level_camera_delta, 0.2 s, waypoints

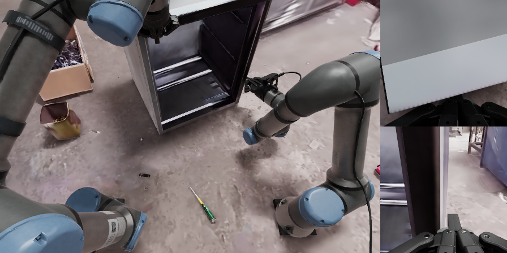R 283 766 758, -47 24 85, 87 -1 48, 0. L -94 395 548, -9 90 43, 98 0 21, 1. Camera 938, 1 85 53, 100 -1 0

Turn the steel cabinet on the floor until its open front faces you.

R495498496500499500500 L494499503501500501501
